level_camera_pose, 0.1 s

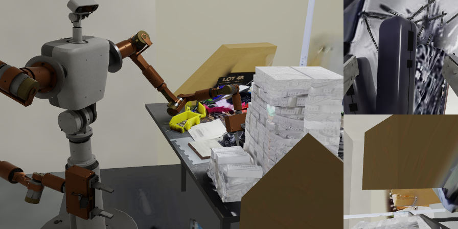R -194 645 969, 90 8 -43, -8 100 3, 84. L 374 795 1756, 16 94 -31, -90 1 -43, 59. Base. Camera 876, 0 34 94, 100 0 0
R452661492590508457492600503084 L594699689516594469410501457059 B500500500

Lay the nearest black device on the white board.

L594701688514594469409500459060
